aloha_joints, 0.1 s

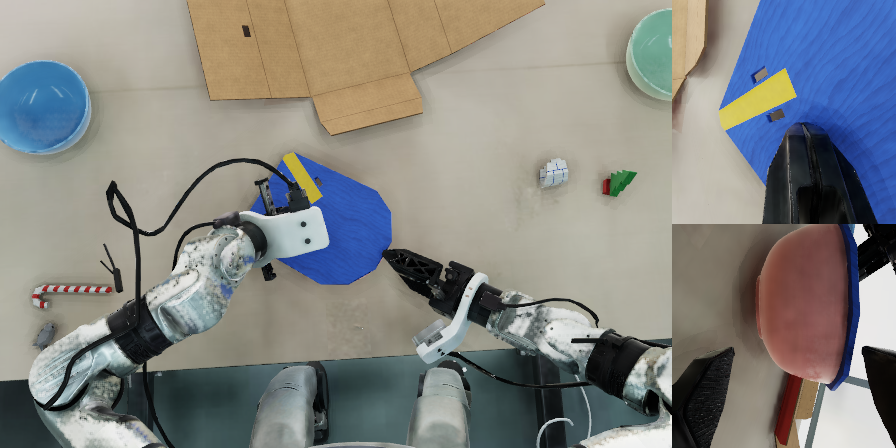R joints -57 -81 90 -23 -28 -4 -21, 256 -73 66, 49 79 -36, 18 31 93, 72. L joints -62 58 -57 -19 -28 48 -23, 330 53 59, 48 -48 -74, -88 -21 -44, 0. Camera 140 12 826, 22 -1 -98, -5 -100 0
[-1.081, 1.011, -0.988, -0.335, -0.488, 0.844, -0.406, 0.00, -0.988, -1.414, 1.579, -0.400, -0.481, -0.073, -0.365, 0.87]

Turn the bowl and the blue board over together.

[-1.081, 1.011, -0.988, -0.335, -0.488, 0.844, -0.406, 0.00, -1.001, -1.304, 1.567, -0.388, -0.468, 0.030, -0.299, 0.88]
